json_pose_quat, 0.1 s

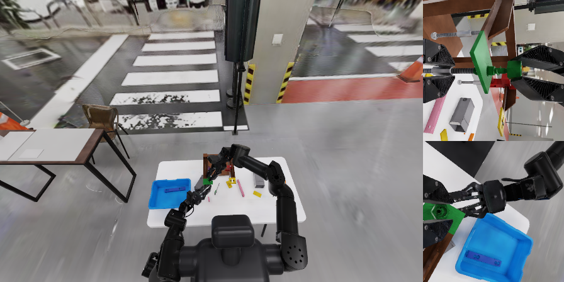R 493 80 315, -30 53 -79, 87 50 1, 22. L 485 88 203, 70 -70 -13, -71 -71 0, 13. Camera -84 47 1376, 65 1 -76, -2 -100 -3
{"right": {"position": [0.493, 0.080, 0.315], "rotation": [0.276, -0.475, -0.820, -0.163], "gripper": 0.022}, "left": {"position": [0.485, 0.088, 0.203], "rotation": [0.252, 0.694, -0.289, 0.609], "gripper": 0.013}}

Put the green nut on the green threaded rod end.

{"right": {"position": [0.493, 0.079, 0.312], "rotation": [0.278, -0.478, -0.817, -0.162], "gripper": 0.000}, "left": {"position": [0.486, 0.087, 0.203], "gripper": 0.000}}
